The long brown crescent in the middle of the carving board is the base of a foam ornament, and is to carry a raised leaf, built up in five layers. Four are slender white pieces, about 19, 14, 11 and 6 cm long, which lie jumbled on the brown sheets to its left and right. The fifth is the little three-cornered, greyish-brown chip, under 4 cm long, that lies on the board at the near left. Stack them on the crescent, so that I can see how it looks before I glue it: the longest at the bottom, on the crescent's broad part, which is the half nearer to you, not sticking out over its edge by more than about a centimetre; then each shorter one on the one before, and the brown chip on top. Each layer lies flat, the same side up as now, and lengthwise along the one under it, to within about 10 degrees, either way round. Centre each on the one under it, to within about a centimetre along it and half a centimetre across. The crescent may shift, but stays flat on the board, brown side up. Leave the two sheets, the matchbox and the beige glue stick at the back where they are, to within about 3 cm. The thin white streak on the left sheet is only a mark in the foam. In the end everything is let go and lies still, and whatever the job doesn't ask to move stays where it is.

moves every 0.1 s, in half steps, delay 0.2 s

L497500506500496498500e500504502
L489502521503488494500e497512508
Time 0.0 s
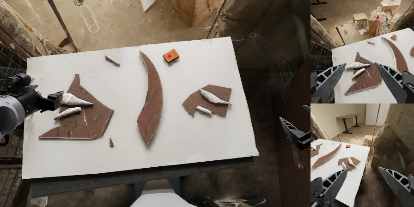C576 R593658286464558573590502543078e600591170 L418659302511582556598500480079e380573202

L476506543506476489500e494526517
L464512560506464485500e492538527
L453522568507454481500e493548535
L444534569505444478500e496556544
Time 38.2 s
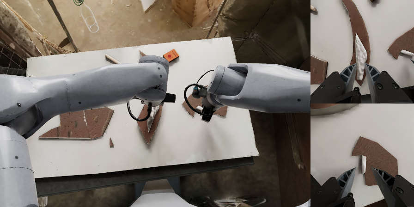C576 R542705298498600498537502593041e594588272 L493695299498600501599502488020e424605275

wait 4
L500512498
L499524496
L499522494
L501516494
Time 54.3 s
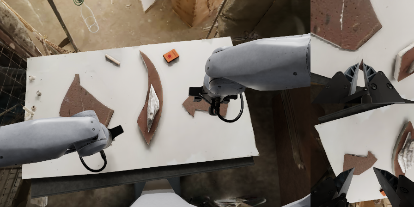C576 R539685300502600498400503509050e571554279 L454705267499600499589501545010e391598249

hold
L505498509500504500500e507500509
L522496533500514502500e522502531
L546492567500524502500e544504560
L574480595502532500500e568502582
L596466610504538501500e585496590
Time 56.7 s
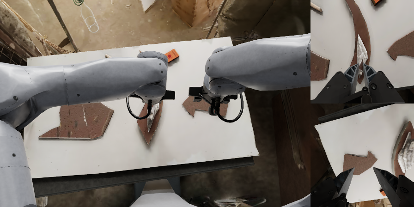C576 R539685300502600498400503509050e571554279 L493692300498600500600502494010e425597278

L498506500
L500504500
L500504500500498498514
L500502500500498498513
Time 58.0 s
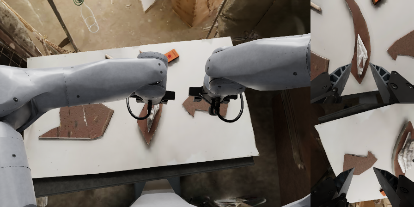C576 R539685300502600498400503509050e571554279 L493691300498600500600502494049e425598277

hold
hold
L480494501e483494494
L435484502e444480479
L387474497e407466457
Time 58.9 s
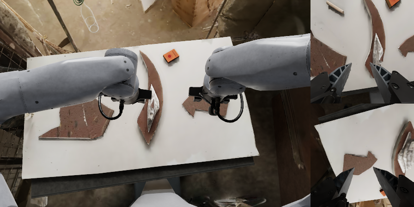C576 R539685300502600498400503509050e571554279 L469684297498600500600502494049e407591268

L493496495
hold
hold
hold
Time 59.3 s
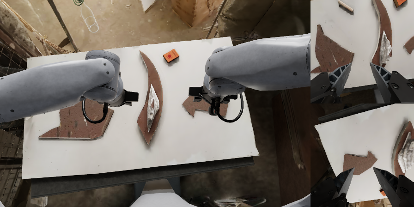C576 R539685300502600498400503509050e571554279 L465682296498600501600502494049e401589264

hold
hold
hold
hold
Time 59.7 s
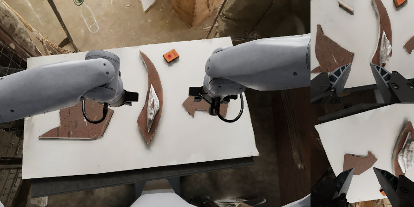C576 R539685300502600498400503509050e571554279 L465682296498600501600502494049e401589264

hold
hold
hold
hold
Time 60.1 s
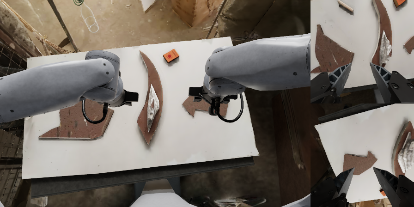C576 R539685300502600498400503509050e571554279 L465682296498600501600502494049e401589264

hold
hold
hold
hold
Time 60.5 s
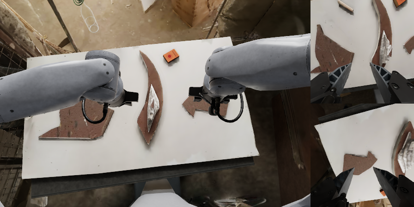C576 R539685300502600498400503509050e571554279 L465682296498600501600502494049e401589264

done
